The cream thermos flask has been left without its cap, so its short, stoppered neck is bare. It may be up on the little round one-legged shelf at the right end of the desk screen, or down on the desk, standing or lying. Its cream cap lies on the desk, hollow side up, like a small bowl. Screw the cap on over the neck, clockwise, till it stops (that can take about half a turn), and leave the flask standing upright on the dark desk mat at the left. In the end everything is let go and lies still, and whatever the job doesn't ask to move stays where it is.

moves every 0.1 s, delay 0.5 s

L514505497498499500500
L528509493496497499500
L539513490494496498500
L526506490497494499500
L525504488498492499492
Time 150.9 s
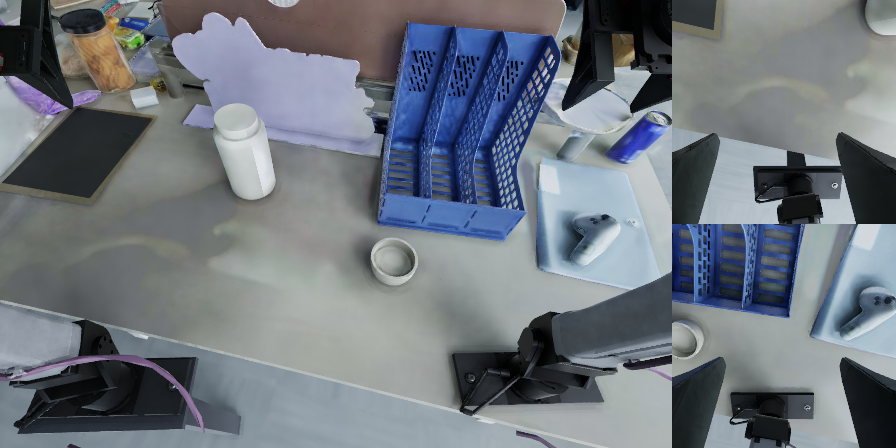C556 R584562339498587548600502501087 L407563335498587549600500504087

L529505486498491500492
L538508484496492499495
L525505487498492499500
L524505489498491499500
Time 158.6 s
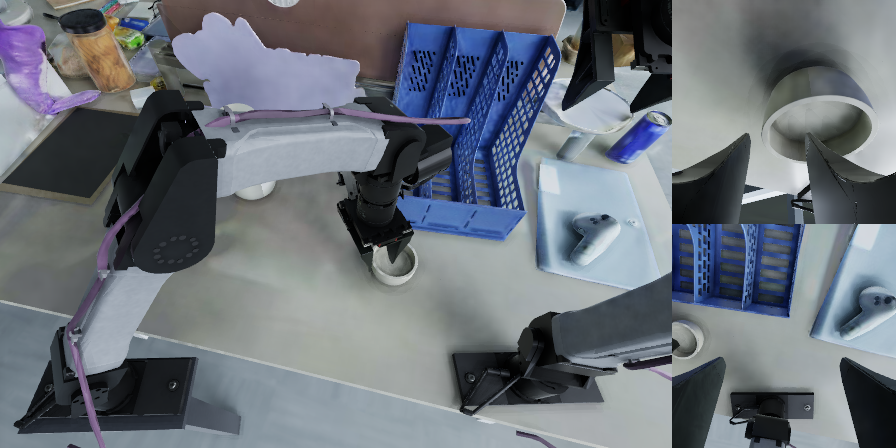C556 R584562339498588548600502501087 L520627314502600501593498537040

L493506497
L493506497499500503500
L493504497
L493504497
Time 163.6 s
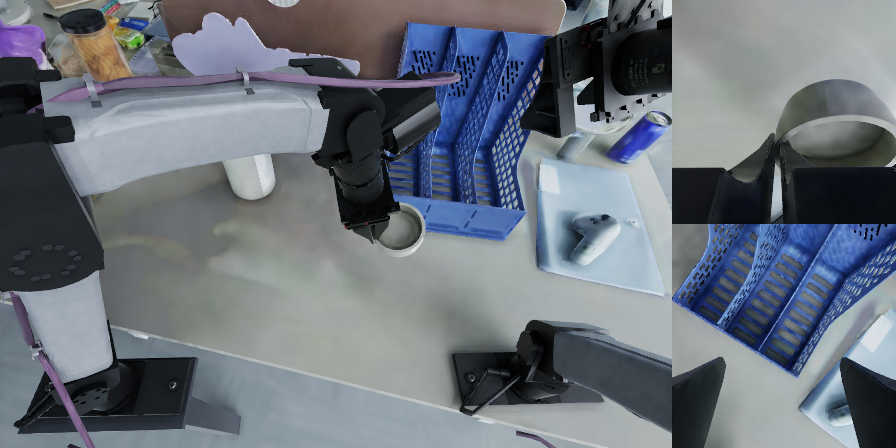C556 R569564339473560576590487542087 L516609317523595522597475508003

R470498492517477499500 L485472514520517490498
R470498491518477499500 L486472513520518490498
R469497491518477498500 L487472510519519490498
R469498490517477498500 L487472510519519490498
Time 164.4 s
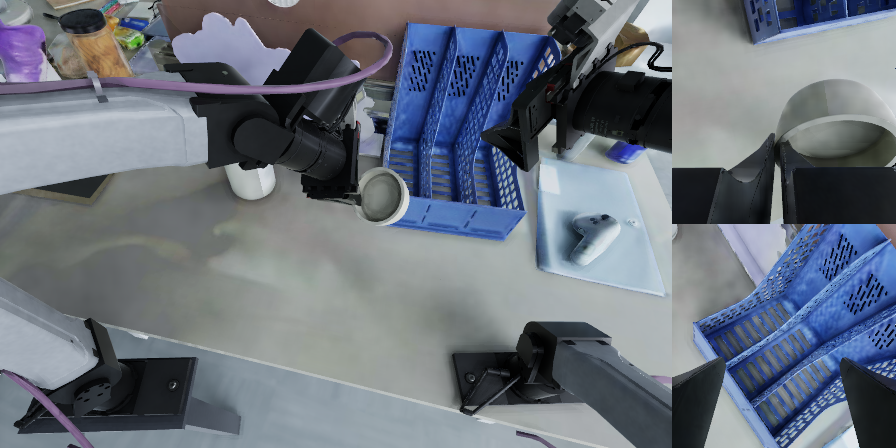C556 R553564338443532576566462565087 L510596326552573544585460466003

R470499488517477498500 L490472505520520489498
R471499488517477498500 L491472503520520489498
R472501488517477498500 L491472502521521489498
R472502488516477498500 L490472502521521489498
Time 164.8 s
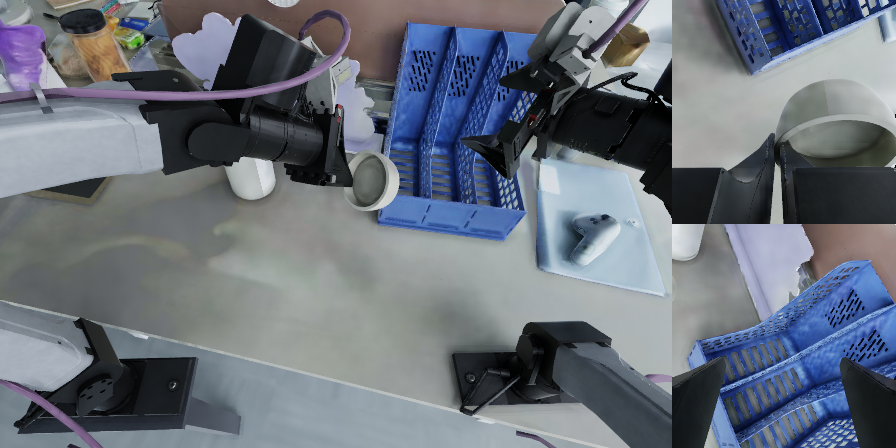C556 R546564337429520568551448569087 L506590330567559546574459446003

R472504488515477498500 L490472501521521489498
R472505489515477498500 L490471500521521489498
R473505488516478498500 L490471498521521489498
R473505488516478497500 L490472498521521489498
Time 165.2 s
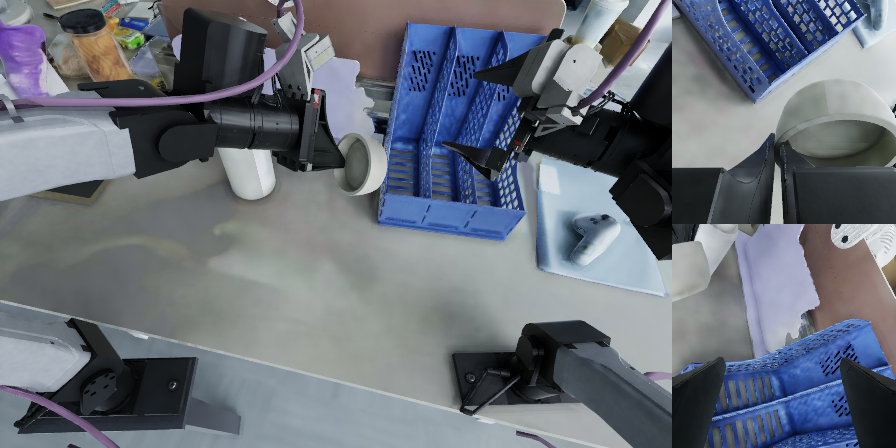C556 R538563336416508554535433565087 L504584335580543543559462429003

R474504487516478497500 L490475497520521489498
R475503488517478497500 L490479498519521490498
R474503488517478498500 L490486498517521491498
R472502488518478498500 L490488499517521492498
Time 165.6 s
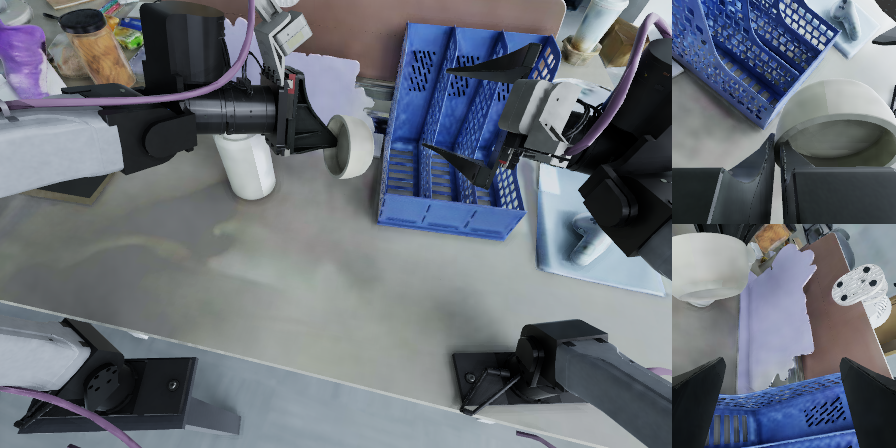C556 R531563335408502538522421558087 L501578338589528537544470416003

R472500489514483499500 L492494495511516495498
R475494491511488500500 L495499492504511499498
R479488494510493501500 L497498492502506500498
R483486498508496501500 L497497496502503499498
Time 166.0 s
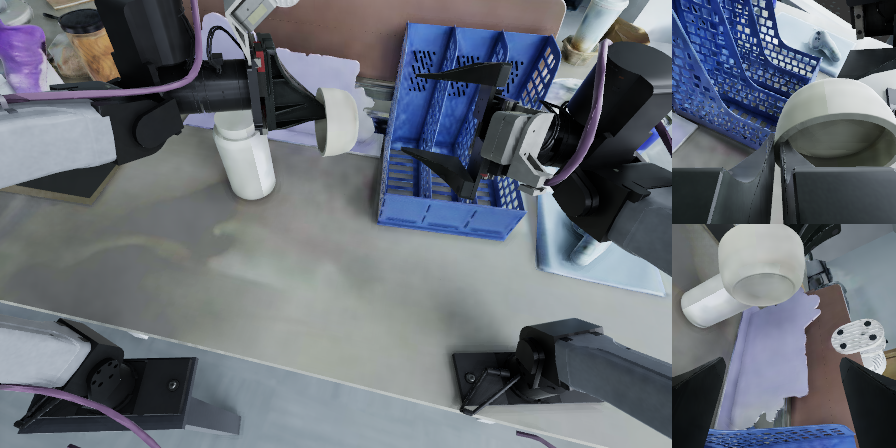C556 R522565333401500516507411545087 L498567342597506523523488404003

R486486501506498501500 L497496499
R488486503505500501500 L497497500
R489487504504501501500 L496497501
R489488504504502501500 L496497501
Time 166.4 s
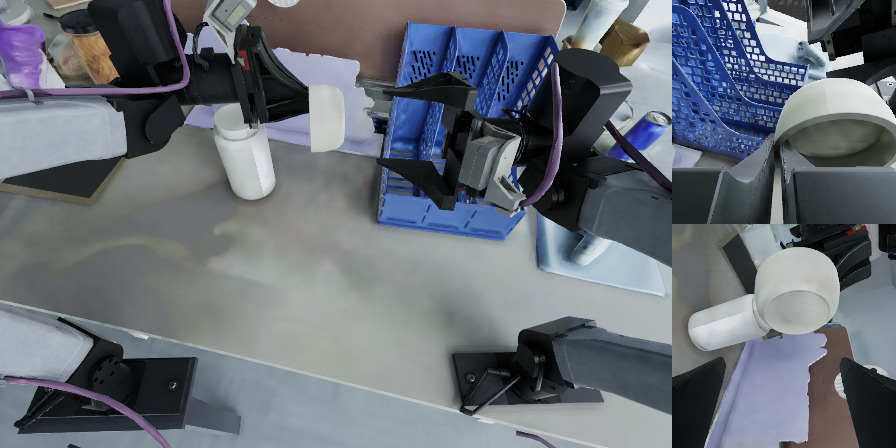C556 R514569330400501499499407537087 L496566341600499509509497400003

R489488505503502501500 L496497501
R489488505503502501500 L496497501
R493488506503502501500 L496497501
R495488506503502501500 L497498501
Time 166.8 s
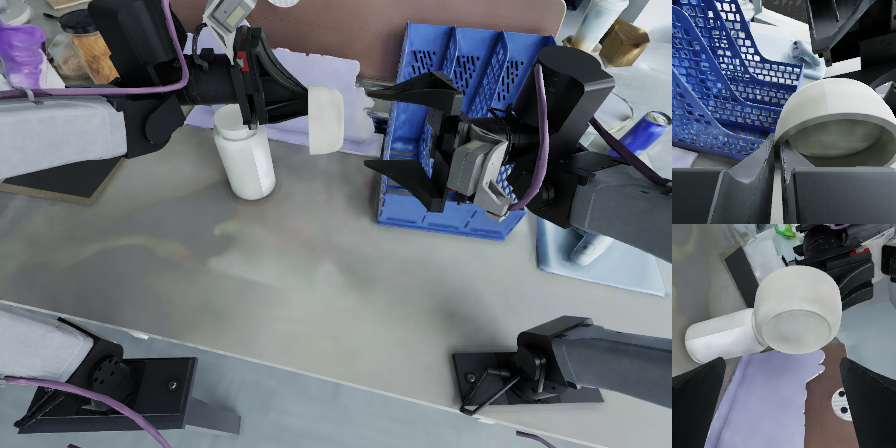C556 R510568328400501495497406534087 L497566341600499508508497400003

R497488505503502501500
R497488504502502501500
R497488504
R497488503
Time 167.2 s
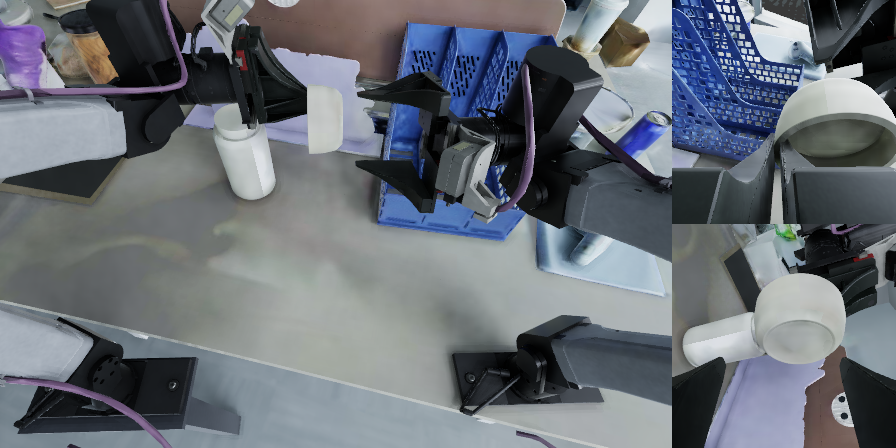C556 R507568328400502494497406534087 L496565341600499508508498400003

R497488503
R497488503
R497488503
R498488503
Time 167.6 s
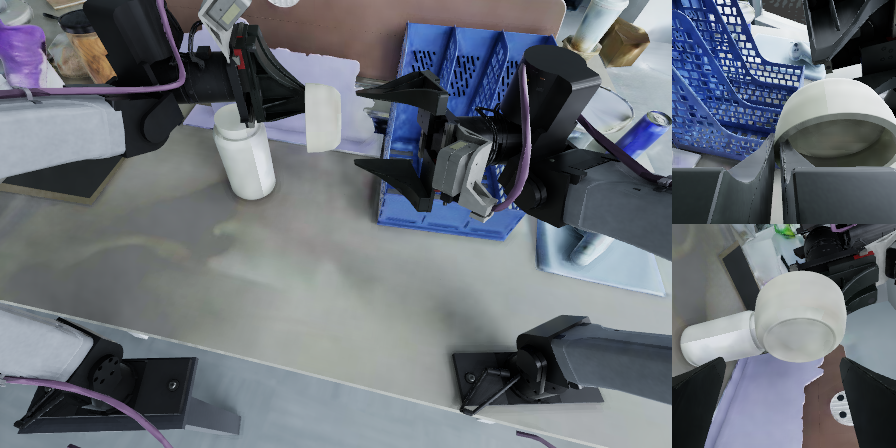C556 R507568329400502495497406533087 L496565341600498507507498400003

R497488503
R498491503
R498493502
R499493502
R499493502
R498493502
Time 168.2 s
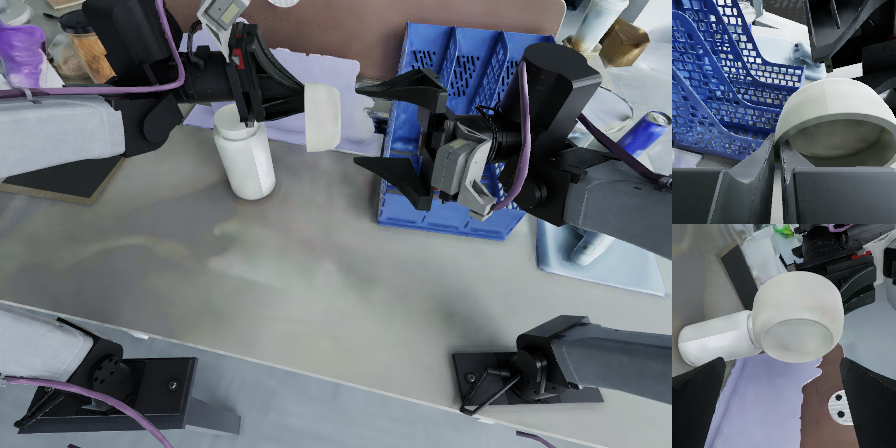C556 R507567329400502496497405533087 L496565341600498507507498400003

R498493502
R499493502
R499493502
R499493502
R499493502
R499493502
R499494502
R499497501
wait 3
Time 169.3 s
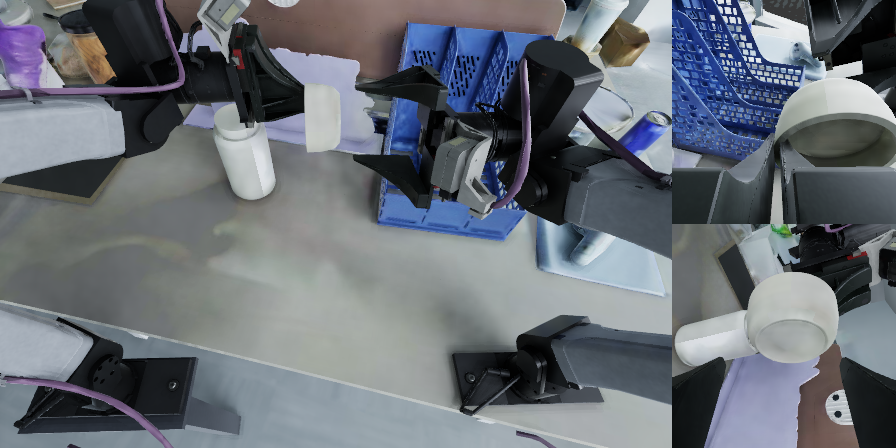C556 R507567329400501496497405532087 L496565341600498507507498400003

R496500500
R493500501
R492500503
R492500504
R494499503
R494499503
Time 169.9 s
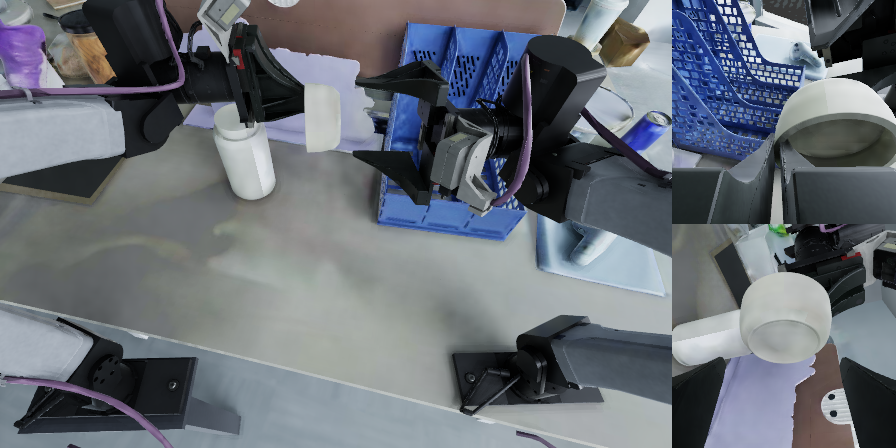C556 R506565330400501497498405531087 L496565341600498507507498400003

R493498503
R495498503
R495498503
R493497503501500502500
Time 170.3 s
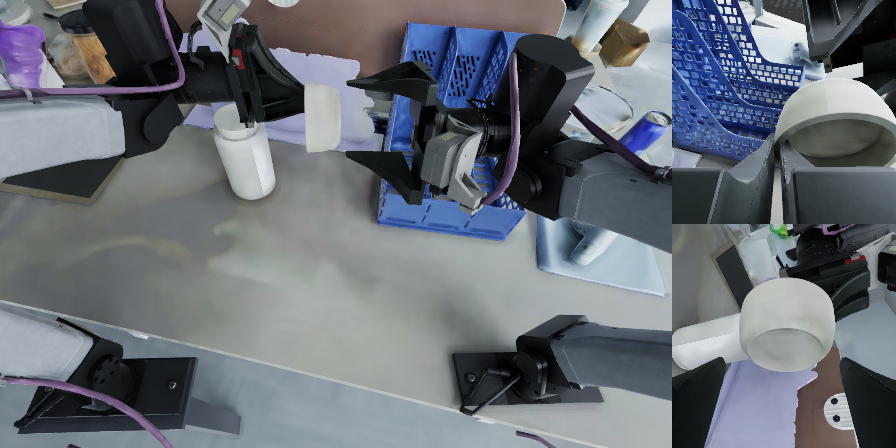C556 R504566330400501496497405532087 L496565341600498507507498400003

R494498503
R497500502
hold
hold
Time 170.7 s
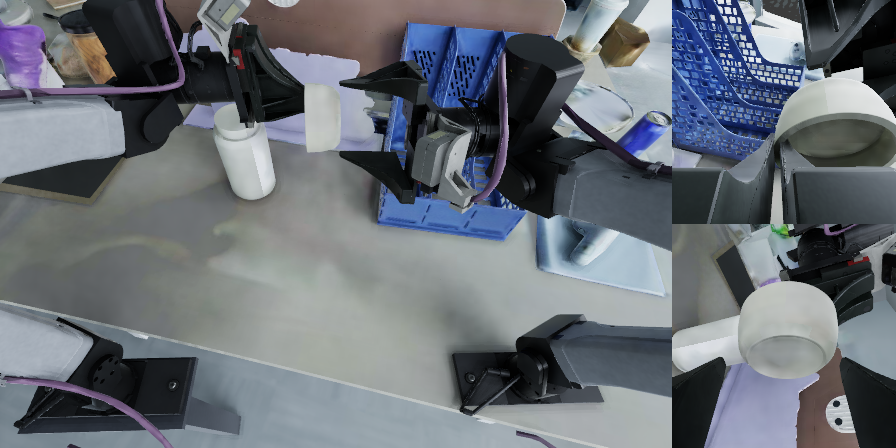C556 R502566330400502496497405532087 L496565341600498507507498400003

hold
hold
hold
hold
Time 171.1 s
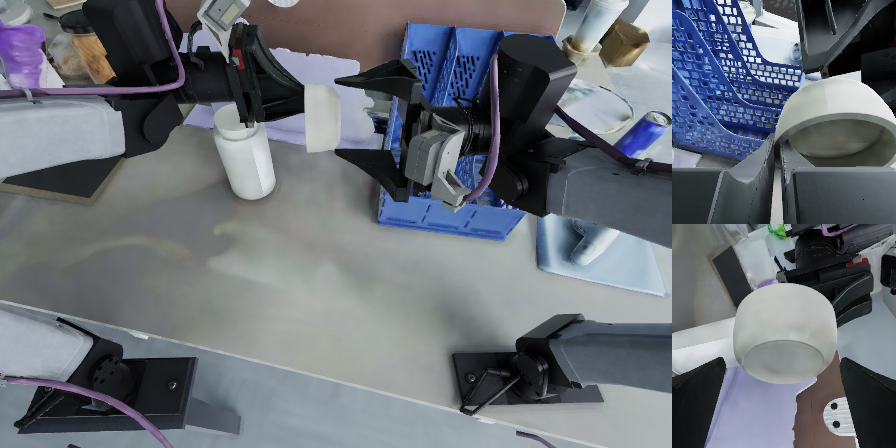C556 R500566331400501496498405532087 L496565341600498507507498400003

hold
hold
R497501500
R495500500
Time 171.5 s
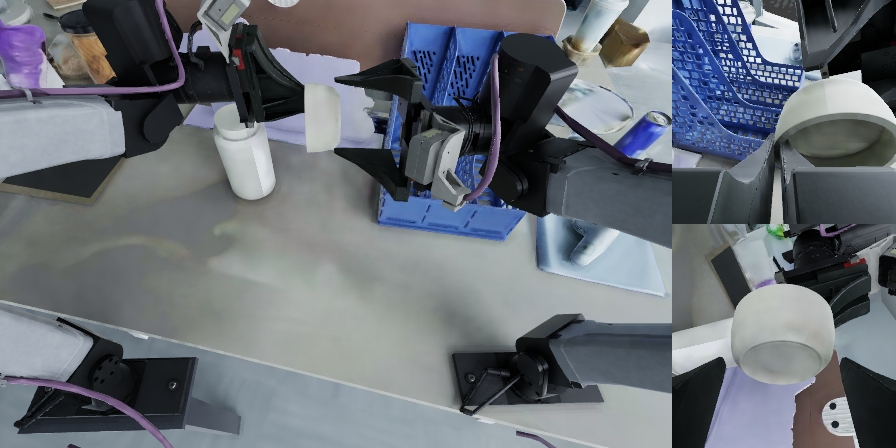C556 R500565331400500496499405531087 L496565341600498507507498400003

R493500500
R493498501
R493498502
R493497502
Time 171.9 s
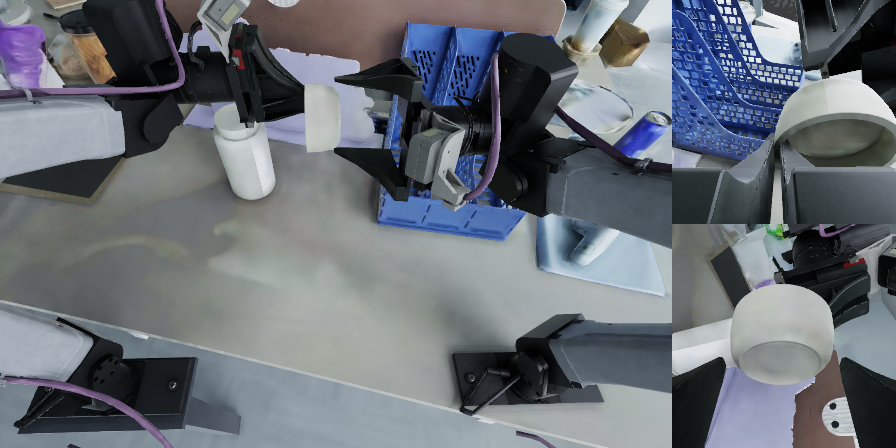C556 R500565331400500496499405532087 L496565341600498507507498400003

R493497502
R493497501
R493498501
R493498501
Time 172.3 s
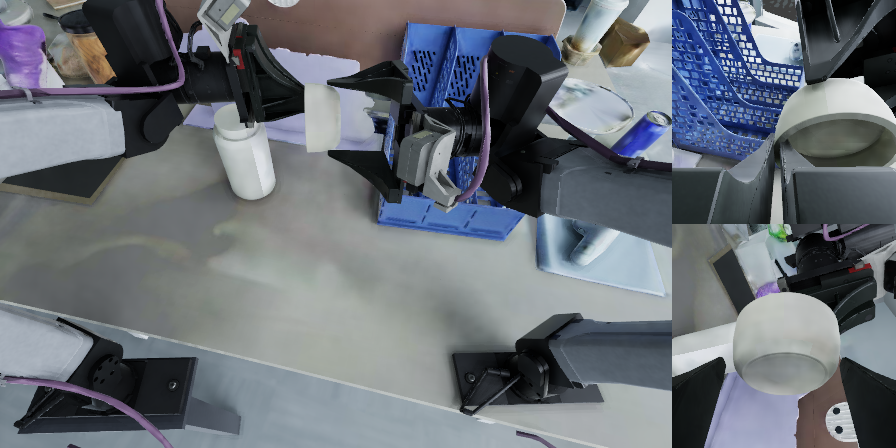C556 R498566330400500495498405532087 L496565341600498507507498400003

R495498502
R497498502
R499498502
R500498501
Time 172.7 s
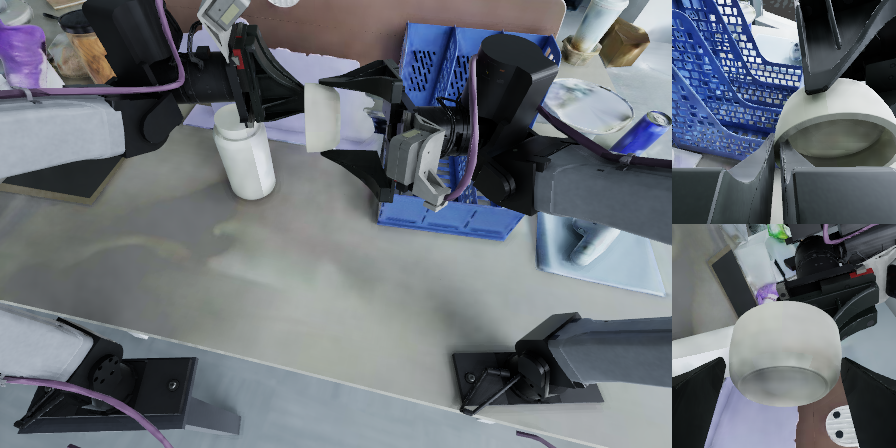C556 R496566330400500495498405532087 L496565341600498508507498400003

R500497501
R500497500
R500497500
R500498500
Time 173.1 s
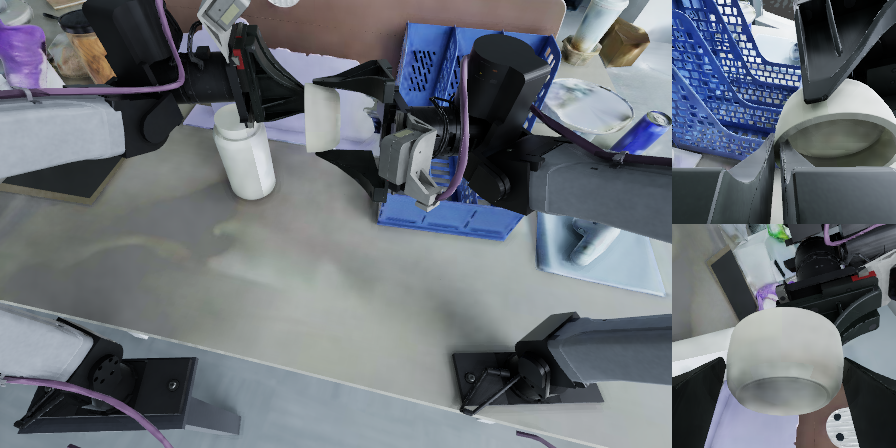C556 R494566331400500496498405532087 L496565341600498507507498400003

R500498500
R500498500
R500498500
R500498500
R500498500
R500498500501500500460
R500498500501500500460
R500499500501500500460
R500499500501500500460
R500499500501500500460
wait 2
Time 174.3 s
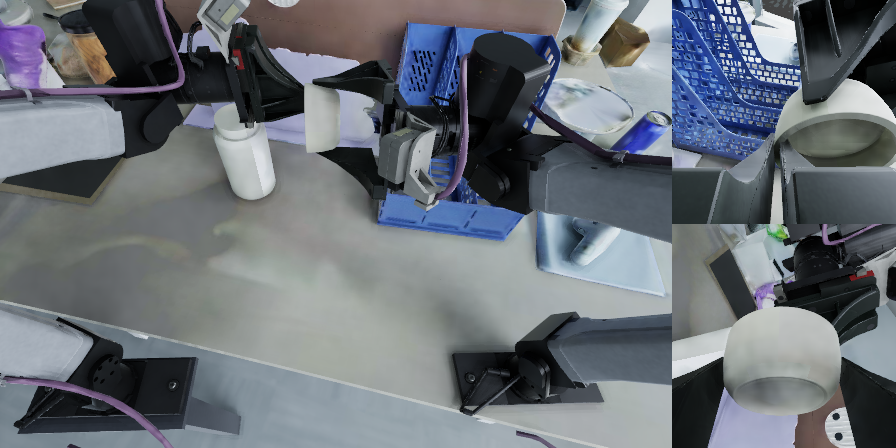C556 R494566331400500496499405532083 L496565341600498507507498400003

hold
hold
L500500500501500500524
L500500500501500500524
L500500500500500500518
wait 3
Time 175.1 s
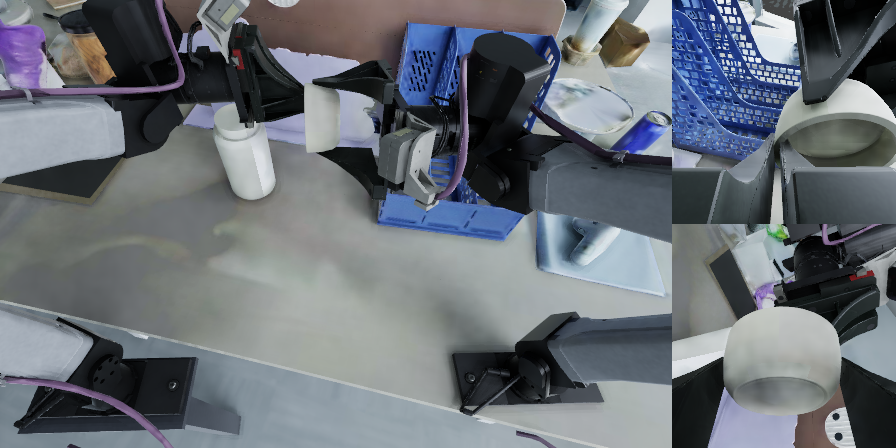C556 R494565331400500496499405532083 L496565341600498507507498400006

R509501500499501498490 L492501499
R517501500498502497490 L483501498
R525499500499505492490 L473503498500499501500
R531495498499508488490 L469505496499498501500
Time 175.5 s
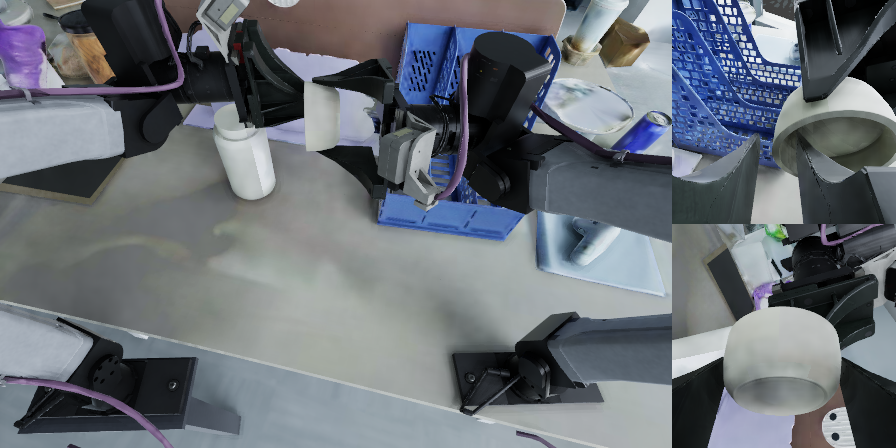C556 R494565331400500496499405531083 L495565341600498508508498400026

R532490499502509487490 L469511497499493501509
R532487503506510487490 L471517498497488502509
R531490506506511485490 L474519501497484502512
R531494507505511484490 L476518506498481503507
R532494509505512484490 L476519510499479503511
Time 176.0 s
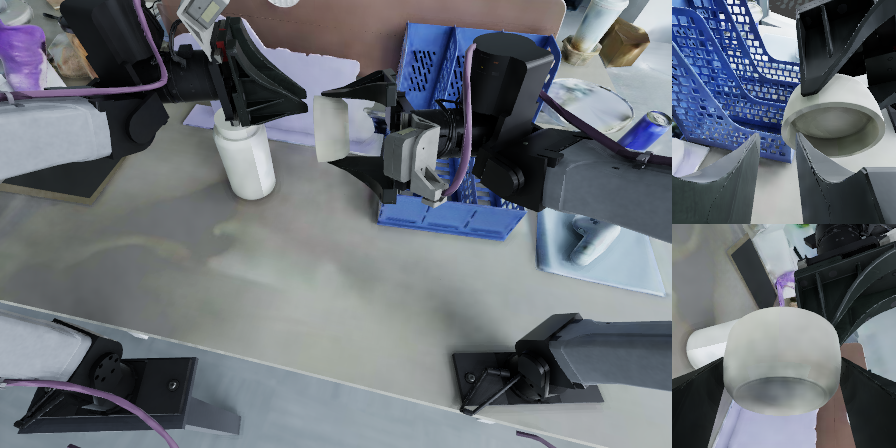C556 R497570331400508499492408540083 L491564342599498510510499400026

R533495509504512483490 L475520512499477503508
R533497508503512483490 L474521513498476503512
R533498508502512482490 L474521513498476503507
R533501509500512482490 L473521514498476503511
